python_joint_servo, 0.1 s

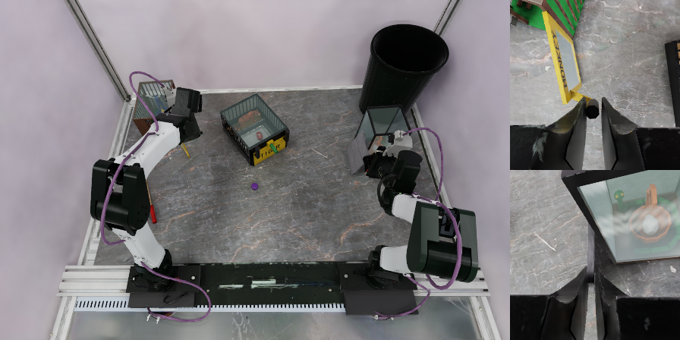R joints -13 78 19 36 -18 9, 352 -325 99, 93 11 -34, 2 -96 -27, 6. L joints -14 100 76 -28 -24 -28, 434 255 144, 64 27 -72, 38 -92 0, 13. Camera -176 1 949, 50 4 -86, 0 -100 -4
right.servo_j([-0.224, 1.354, 0.340, 0.631, -0.316, 0.164])
right.gripper.move(0.006)
left.servo_j([-0.244, 1.746, 1.325, -0.491, -0.423, -0.484])
left.gripper.move(0.013)

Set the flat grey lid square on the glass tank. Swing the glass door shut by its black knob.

right.servo_j([-0.062, 1.211, 0.400, 0.392, -0.092, 0.089])
right.gripper.move(0.000)
left.servo_j([-0.179, 1.618, 1.176, -0.399, -0.318, -0.344])
left.gripper.move(0.000)
